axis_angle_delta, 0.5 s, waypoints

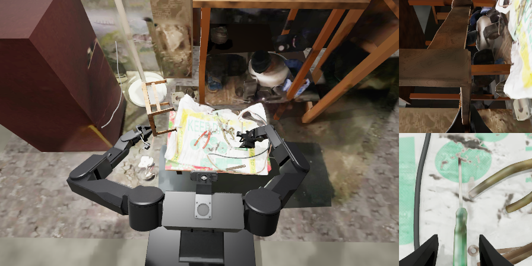R 481 -237 83, 3 50 -87, 100 -6 0, 39. L 492 292 239, 58 -81 -1, -1 0 -100, 4. Camera -136 12 1262, 51 1 -86, 3 -100 0

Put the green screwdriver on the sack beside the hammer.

right position: 0.0 -1.2 -0.2; rotation: -0.69 -0.08 0.72 1.4; gripper: 4.0
left position: -0.1 0.0 -0.1; rotation: -0.62 -0.73 -0.27 0.2; gripper: 0.0
